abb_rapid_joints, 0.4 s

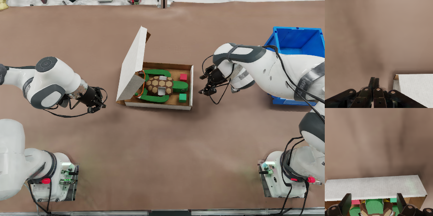R joints -82 -20 121 -141 92 144 59, 387 -171 82, 7 53 -85, -99 13 0, 76. L joints -79 -30 58 -170 25 154 -131, 270 299 111, -2 -30 -95, 100 -8 1, 0. Camera -96 21 1036, 36 0 -93, -1 -100 0
T_ROB_R: MoveAbsJ [-82.4,-20.4,120.7,-141.1,92.0,143.6,59.5], vmax, fine, tool0;
T_ROB_R: g_MoveTo 75.7;
T_ROB_L: MoveAbsJ [-79.5,-30.0,57.8,-169.9,25.0,154.5,-131.5], vmax, fine, tool0;
T_ROB_L: g_MoveTo 0.0;

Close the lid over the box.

T_ROB_R: g_MoveTo 75.2;
T_ROB_L: MoveAbsJ [-100.3,-25.2,84.5,-161.7,16.0,160.8,-115.3], vmax, fine, tool0;
